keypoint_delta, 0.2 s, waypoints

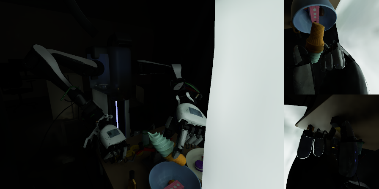R -104 399 475, 52 77 37, -58 0 82, 17, tips 48 90 60, 51 49 64, 27 74 -2, 39 71 -18, 48 69 -36. L 84 259 343, -76 58 -29, 27 -13 -96, 47, tips 32 -115 65, 36 -34 74, 25 -74 9, 40 -72 -4, 57 -69 -15. Camera 411, 0 25 97, 100 0 0

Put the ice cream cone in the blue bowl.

R500500498513500484487500520t500505501i500496502m500500500l500500500 L500501489490509547516497457
